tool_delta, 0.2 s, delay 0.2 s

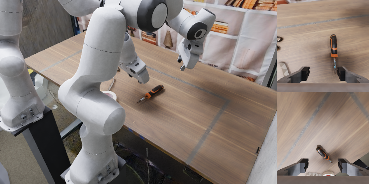R 222 650 966, -32 95 -4, 6 -2 -100, 62. L -11 717 934, 22 95 21, 68 0 -73, 59. Camera 845, 0 66 75, 100 -1 0

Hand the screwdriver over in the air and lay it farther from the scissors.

R495497494503496499501 L514537531500504500499
